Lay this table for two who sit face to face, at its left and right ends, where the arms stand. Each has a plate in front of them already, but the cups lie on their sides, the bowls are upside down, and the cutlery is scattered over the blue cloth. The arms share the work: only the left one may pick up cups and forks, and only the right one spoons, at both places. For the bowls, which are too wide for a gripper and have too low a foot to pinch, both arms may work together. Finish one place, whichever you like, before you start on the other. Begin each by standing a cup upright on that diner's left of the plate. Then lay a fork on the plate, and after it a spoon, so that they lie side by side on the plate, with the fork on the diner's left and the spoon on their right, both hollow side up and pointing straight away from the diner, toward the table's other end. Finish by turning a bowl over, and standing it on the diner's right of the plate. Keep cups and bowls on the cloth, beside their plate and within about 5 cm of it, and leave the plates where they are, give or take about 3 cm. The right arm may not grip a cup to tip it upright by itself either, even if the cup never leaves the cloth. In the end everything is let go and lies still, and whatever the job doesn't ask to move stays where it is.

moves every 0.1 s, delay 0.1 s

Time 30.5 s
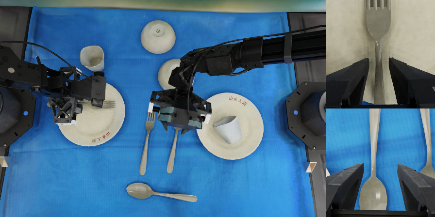C576 R509654271485581443402496521038 L441663294509600501499501400021

R507531489499499497500 L499488501
R508529488500499497500 L500483500
R508525489500499497500 L502473507500499500500
R508523490500499496500 L503466514500497500500
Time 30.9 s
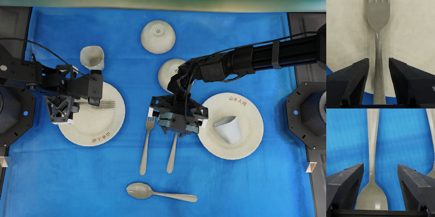C576 R509661269484581443402496521038 L440658294508600500500500400021

R507517492500499496500 L503474513
R508514494500499497500 L504480520500493499500
R508512495500499497500 L505481528500490499500
R508512495499499497500 L505481533500488499500
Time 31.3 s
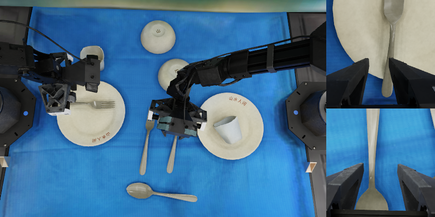C576 R508663269485581443402496521038 L440650301508600501509500400021

R509512494499499497500 L505482535501486499500
R509511495500499497500 L505482536501484499500
R509510495500499497500 L505486529500487499500
R509509494500498496486 L505486531500487500523
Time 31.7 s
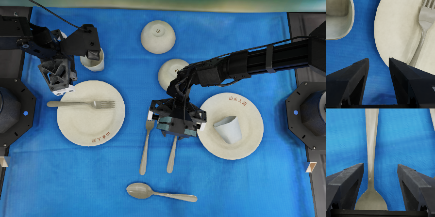C576 R508664268484581443402496521038 L441645311508600502525500403021

R508509495500498497486 L505485534500486500522
R507507496500498497492 L505486531501487499512
R505505498500499498475 L504486532501488499523
R503503499500500499475 L505486531500490500523
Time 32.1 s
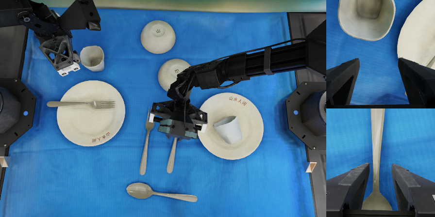C576 R510666267487581443402498520012 L441640323508600504541500409053

R502502500500500499488 L504489524500493500512
R501501500500500499493 L504493513500496499500
R501501500500500500493 L504496505
R501497500500500500493 L504498502
